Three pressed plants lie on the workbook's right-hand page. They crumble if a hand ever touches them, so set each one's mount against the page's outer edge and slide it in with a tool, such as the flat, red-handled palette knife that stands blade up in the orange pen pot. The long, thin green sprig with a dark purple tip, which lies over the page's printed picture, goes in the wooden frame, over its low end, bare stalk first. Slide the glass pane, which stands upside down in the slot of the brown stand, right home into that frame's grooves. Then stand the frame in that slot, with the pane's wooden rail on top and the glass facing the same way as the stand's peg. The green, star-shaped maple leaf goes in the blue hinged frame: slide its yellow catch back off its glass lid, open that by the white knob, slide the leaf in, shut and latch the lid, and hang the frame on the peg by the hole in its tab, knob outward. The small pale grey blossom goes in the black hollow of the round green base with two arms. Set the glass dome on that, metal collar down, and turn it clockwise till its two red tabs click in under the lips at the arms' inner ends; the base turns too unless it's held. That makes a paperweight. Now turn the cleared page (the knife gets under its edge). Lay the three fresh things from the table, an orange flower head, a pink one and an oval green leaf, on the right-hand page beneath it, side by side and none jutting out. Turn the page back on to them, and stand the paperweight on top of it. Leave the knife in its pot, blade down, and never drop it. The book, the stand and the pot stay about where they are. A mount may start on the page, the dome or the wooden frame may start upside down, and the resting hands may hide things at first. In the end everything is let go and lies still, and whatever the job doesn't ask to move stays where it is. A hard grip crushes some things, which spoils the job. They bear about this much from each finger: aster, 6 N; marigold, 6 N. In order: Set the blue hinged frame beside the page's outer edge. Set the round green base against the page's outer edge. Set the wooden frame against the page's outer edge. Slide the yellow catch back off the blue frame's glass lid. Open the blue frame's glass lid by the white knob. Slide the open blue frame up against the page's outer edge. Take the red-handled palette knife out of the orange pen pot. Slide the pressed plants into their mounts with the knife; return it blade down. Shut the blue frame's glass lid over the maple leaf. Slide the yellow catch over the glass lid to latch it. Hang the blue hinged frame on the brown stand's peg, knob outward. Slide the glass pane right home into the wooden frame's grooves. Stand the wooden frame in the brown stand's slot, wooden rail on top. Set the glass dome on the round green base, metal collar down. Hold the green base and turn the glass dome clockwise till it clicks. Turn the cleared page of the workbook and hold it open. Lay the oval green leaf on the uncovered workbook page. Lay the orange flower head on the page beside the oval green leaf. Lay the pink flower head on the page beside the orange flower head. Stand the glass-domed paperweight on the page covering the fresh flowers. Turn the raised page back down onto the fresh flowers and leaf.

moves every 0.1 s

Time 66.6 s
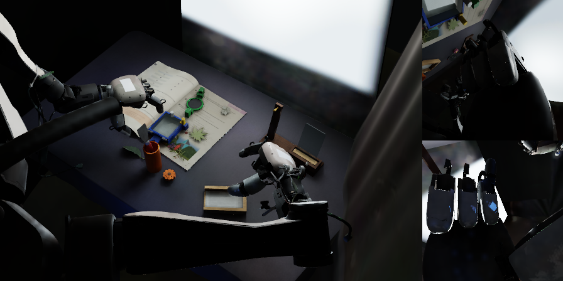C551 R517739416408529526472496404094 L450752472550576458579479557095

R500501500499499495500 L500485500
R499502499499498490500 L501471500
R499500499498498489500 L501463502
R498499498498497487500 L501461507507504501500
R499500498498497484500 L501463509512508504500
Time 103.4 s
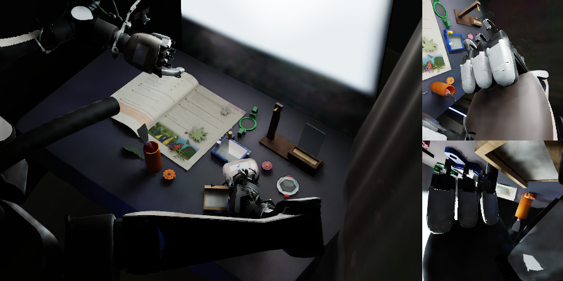C551 R515773417462593502495500400077 L469711489528594521581489442087

hold
hold
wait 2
R498489503500503500490
R496476505500506500490
R490480510500511501490
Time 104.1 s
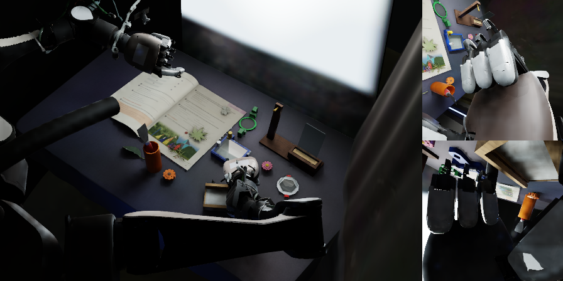C551 R516770417464593503488499401077 L469711489528594521581489442087

R489487514501516501490
R484495516502517502490
R479498517502516503490
R478499517502516502490
R480498518502517502490
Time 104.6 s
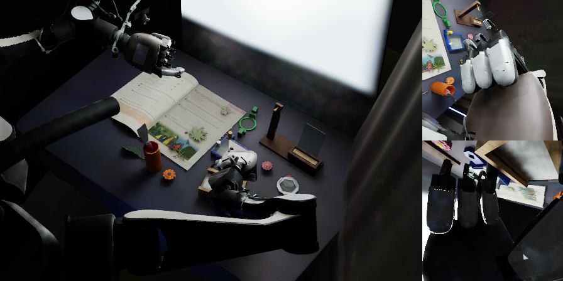C551 R513768423468594514458499409077 L469711489528594521581489442087

R480498518502517502490
R480498519502516501490
R482502517501513501490
R485504514501509501490
R489505511501506500490
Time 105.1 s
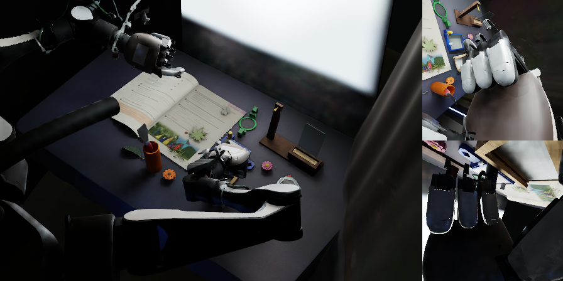C551 R506770429470593522438499421077 L469711489528594521581489442087

R493503508501504500490
R495504505
R497504504
R498505503
R498506502
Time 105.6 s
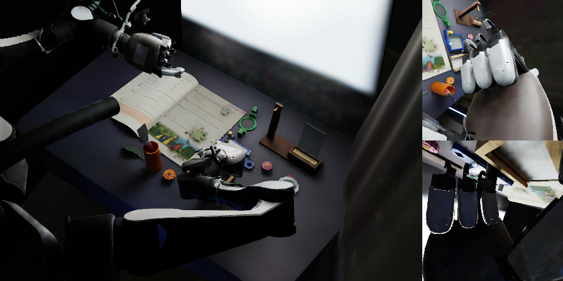C551 R504772432471593523436500423077 L469711489528594521581489442087

R499504501
hold
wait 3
R498500501
R496501503
R496501504
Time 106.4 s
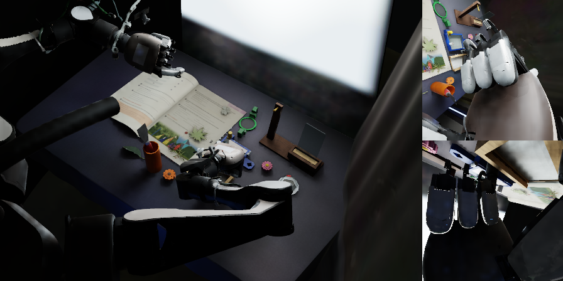C551 R504772432472593524436500423077 L469711489528594521581489442087

R496501503500500500520
R496501502500500501520
R497501502500500501516
R496501501500499501509
R496501500500499501507
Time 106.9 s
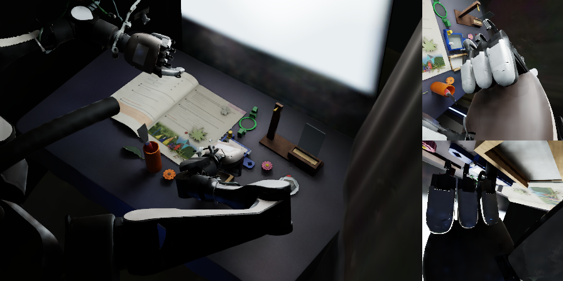C551 R504773433472593524436501423085 L469711489528594521581489442087

R497501500500500501505
R498500499500500500505
hold
hold
hold
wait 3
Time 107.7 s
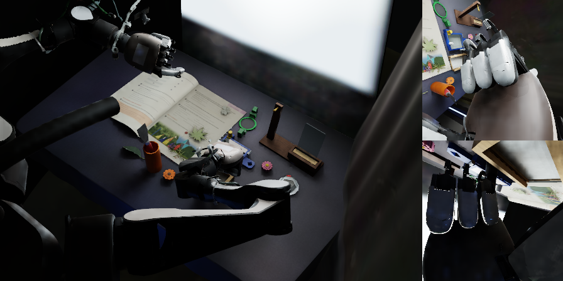C551 R503773434472593524436501423086 L469711489528594521581489442087

R501500500500500500474
R501500500500500500474
R500500500500500500483
R502501500500500500490
R502501500500500500490
R502500500500500500490
R502500500
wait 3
R500500501
R499499502
R499499503
R497499504
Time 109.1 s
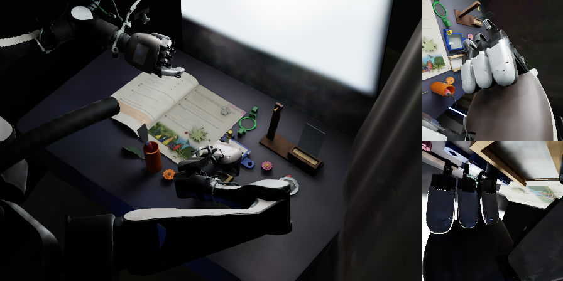C551 R502772434472593524436500423077 L469711489528594521581489442087

R497499504500500500520
R498499503500500500520
R498499502500500500512
R497499501500500501508
R497499501500500501506
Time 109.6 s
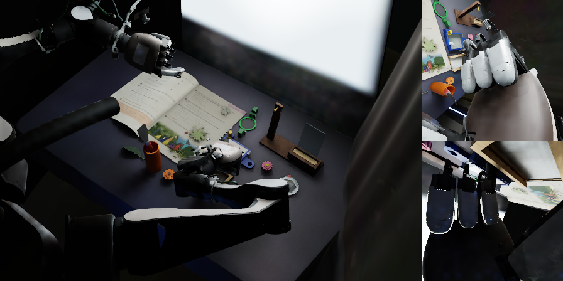C551 R502773434472593524435500424084 L469711489528594521581489442087

R498499501500499500505
R497499501501499500505
R498499501501500501505
hold
hold
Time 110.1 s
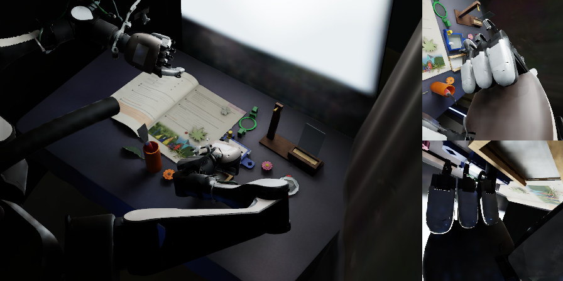C551 R502773434472593524436500423086 L469711489528594521581489442087

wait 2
R501484500
R501469500
R502467505505496501500
R505471510511493501500
R509485508512490501496
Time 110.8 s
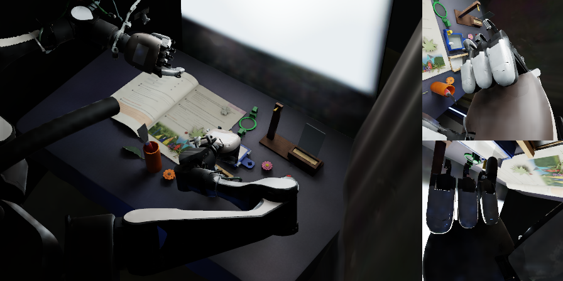C551 R500761438467589531442506419086 L469711489528594521581489442087

R511496505511489502500
R512502504509488501495
R513503504507488499500
R515503506505488498492
R514502507505488498493
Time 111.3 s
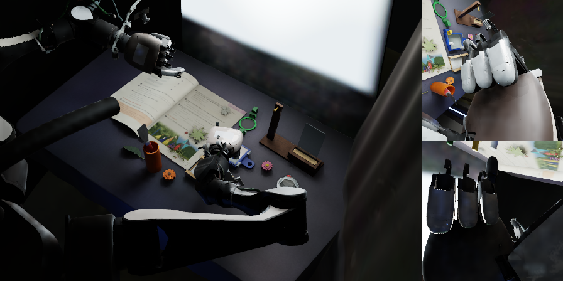C551 R501760442456582535462518409081 L469711489528594521581489442087

R514501510504486498495
R515502511503484496500
R516502512501484495493
R516502512499486494493
R515501513498487494490
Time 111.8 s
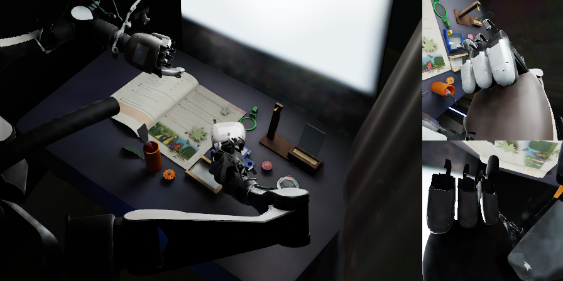C551 R504762446450583524490521403073 L469711489528594521581489442088

R513498515497487494493
R513499516495488492490
R512499517494490491492
R510498518493492491489
R508498519492493490492
